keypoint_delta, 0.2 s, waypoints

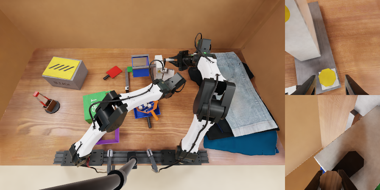R 165 623 551, -70 50 50, 7 76 -65, 18. L 136 713 445, 11 72 69, 99 0 -15, 33. Camera 805, 0 89 46, 100 0 0

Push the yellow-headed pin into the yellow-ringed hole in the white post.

R500500500500503497500497503 L499508509506502496498502499
